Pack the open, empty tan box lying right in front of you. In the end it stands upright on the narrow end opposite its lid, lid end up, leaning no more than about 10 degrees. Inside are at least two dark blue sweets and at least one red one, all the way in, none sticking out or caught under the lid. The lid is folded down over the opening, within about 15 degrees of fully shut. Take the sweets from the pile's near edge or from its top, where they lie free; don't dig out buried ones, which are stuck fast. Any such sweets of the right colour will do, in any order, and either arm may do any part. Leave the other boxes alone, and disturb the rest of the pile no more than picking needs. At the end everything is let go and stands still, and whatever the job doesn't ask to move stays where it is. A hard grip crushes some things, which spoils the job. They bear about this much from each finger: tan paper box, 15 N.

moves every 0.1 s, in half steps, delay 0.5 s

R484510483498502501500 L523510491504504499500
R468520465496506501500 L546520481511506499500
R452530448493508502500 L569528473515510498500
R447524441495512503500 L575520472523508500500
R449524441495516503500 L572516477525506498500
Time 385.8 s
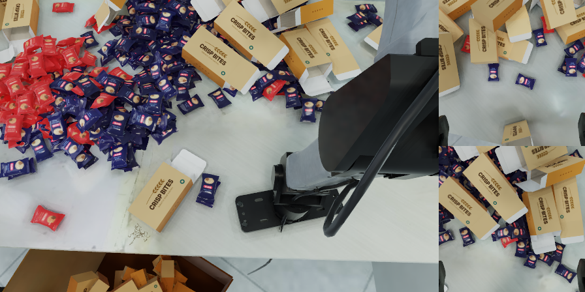C564 R532577361491589545598500519098 L312575319490588547598501519098

R453528444495520503500 L569520483525504498500
R455532443493522502500 L566520486524504496500
R457532443492522500500 L566522486524502496500
R457530443494524500500 L566520486524502496500
R459532442492524500500 L564520484524500496500
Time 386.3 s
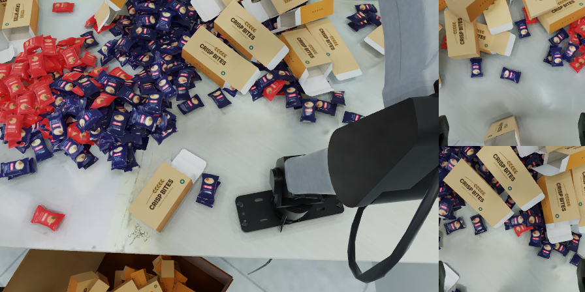C564 R522582352490591540598502519098 L326582313495585552600499510098

R462534439492526500500 L560520485524496496500
R464534441492526500500 L557520486524494496500
R464534441492528500500 L553518489524490494500
R466534441492528500500 L548518492524488494500
R465534443492528500500 L544516491526486494500
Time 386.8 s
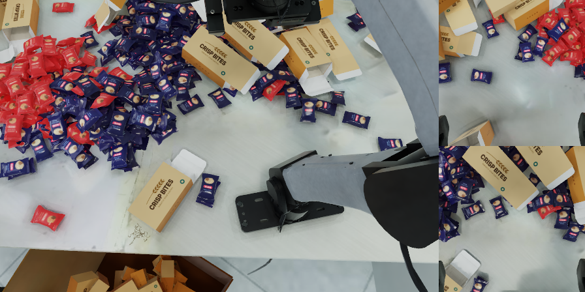C564 R509588341491593536599503515098 L342589306503578562600497498098

R465536445492528498500 L546516491527486493500
R462538447492526498500 L548518492527486491500
R462538447492526498500 L548520492527484491500
R462538449492528498500 L552522491527486491500
R457538450492528500500 L556524492527486491500
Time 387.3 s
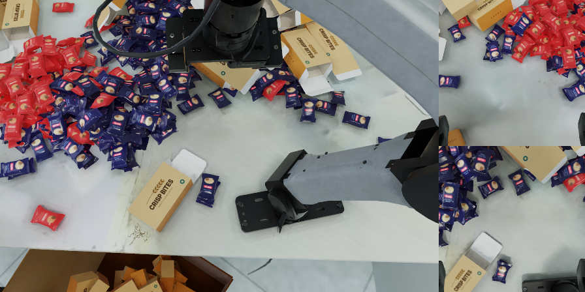C564 R498595328492595531599506509098 L358596300511571569599497487098

R455542451490530499500 L556524490528488489495
R455546449487530501500 L556522490528490487495
R457552450479534503500 L559520488528494487495
R460556448474538506500 L561520487528496487500
R466558454467542506500 L566522486526498486495
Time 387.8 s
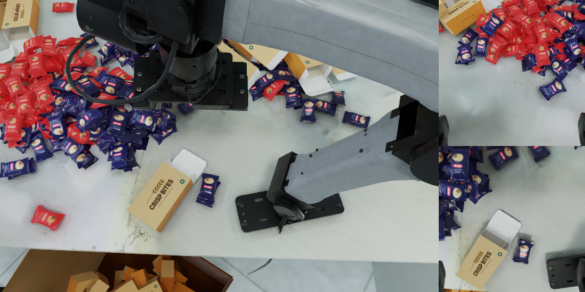C564 R488602316495597524600505499098 L372603294516563576598498481098

R472558458463542507500 L566524484526498486500
R477556463461542506495 L568524485526500488495
R479554468459542506495 L569522483526502486500
R482550473461542506500 L569524483526502486500
R482548473462538504500 L569526481526504488500
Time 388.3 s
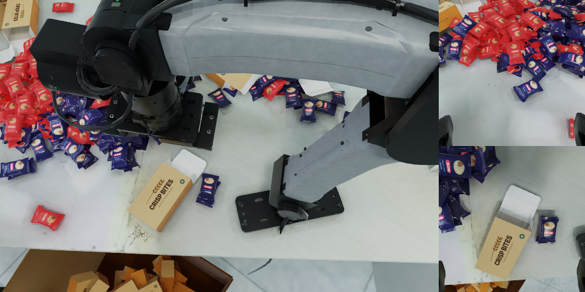C564 R478612307497599514598506480098 L386612289520554582597499477090

R486536476470530505500 L569526481526504488495
R489528479477524502500 L570524479526506488495
R496516484484516500500 L572524479526506488495
R501510490488510499500 L574522478525506490500
R506506493493506496500 L576520477525508490495
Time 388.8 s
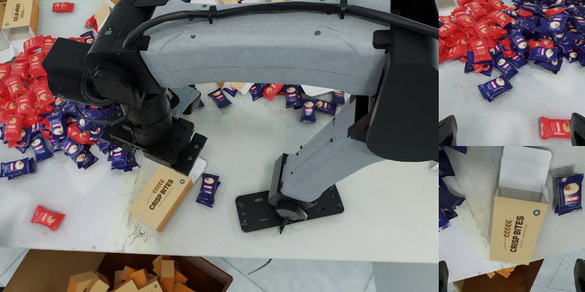C564 R475622302493600493590503456094 L401621283526544586596500472086

R510508494495504495500 L577514475525508490495
R512508495495502495500 L560500483521506489500
R512508495496502493500 L554496485519504490500
R512506495495502495500 L544494489517502492500
R509504496 L543498486516502496500
